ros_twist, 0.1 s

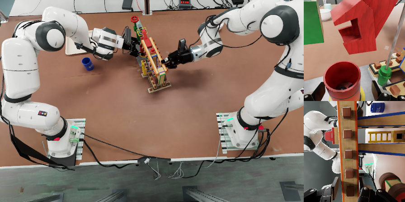R 320 -77 211, -29 96 -1, -3 -2 -100, 41. L 565 38 52, 3 -86 -51, -100 -2 -1, 86. Camera -257 11 1030, 39 -1 -92, -5 -100 -1

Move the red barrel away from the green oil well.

right_twist: {linear: {x: 0.000, y: 0.000, z: 0.000}, angular: {x: 0.00, y: 0.00, z: 0.00}}
right_gripper: {position: 0.040}
left_twist: {linear: {x: -0.003, y: 0.000, z: 0.004}, angular: {x: 0.00, y: 0.00, z: 0.00}}
left_gripper: {position: 0.086}
